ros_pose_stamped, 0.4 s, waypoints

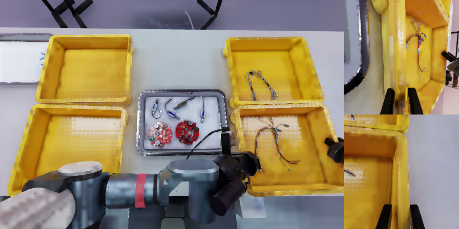R 204 -556 60, 64 -5 -76, 5 -99 11, 22. L 144 -232 66, 29 -71 -64, 3 -67 75, 14. Camera 130 17 611, 29 -1 -96, 1 -100 1
right_pose: {position: {x: 0.2036, y: -0.5557, z: 0.0596}, orientation: {x: 0.938, y: 0.040, z: 0.341, w: 0.042}}
right_gripper: {position: 0.0222}
left_pose: {position: {x: 0.1436, y: -0.2321, z: 0.0664}, orientation: {x: 0.904, y: 0.072, z: 0.128, w: 0.402}}
left_gripper: {position: 0.0137}

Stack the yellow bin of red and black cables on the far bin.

right_pose: {position: {x: 0.2034, y: -0.5556, z: 0.0715}, orientation: {x: 0.938, y: 0.040, z: 0.340, w: 0.043}}
right_gripper: {position: 0.0002}
left_pose: {position: {x: 0.1434, y: -0.2310, z: 0.0749}, orientation: {x: 0.904, y: 0.076, z: 0.130, w: 0.401}}
left_gripper: {position: 0.0000}
